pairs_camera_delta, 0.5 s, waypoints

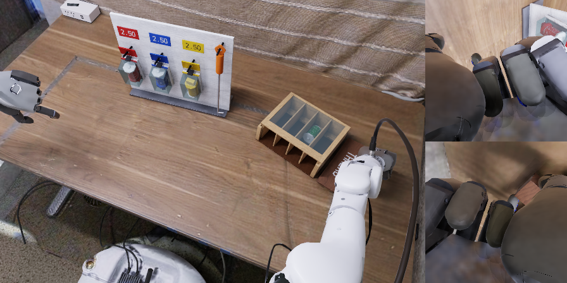R 439 97 983, 11 52 85, -79 56 -24, 34, tips -15 -145 236, -13 -186 236, 4 -138 136, 28 -137 128, 37 -151 114. L -462 -67 900, -9 24 97, 96 -22 14, 42, tips -58 142 222, -55 192 223, -24 140 125, -1 144 121, 16 150 113. Camera 901, 0 -55 -84

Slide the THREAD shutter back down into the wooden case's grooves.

R: position x=+39 y=-52 z=-78 rotation rx=-3.2 ry=+13.9 rz=-24.7 grip=-34 middle middle_x=+0 middle_y=+0 middle_z=+0 | L: position x=+0 y=+0 z=+0 rotation rx=+0.1 ry=+0.0 rz=+0.0 grip=+2 thumb thumb_x=+0 thumb_y=+0 thumb_z=+0 index index_x=+0 index_y=-1 index_z=+0 little little_x=+0 little_y=+0 little_z=+0
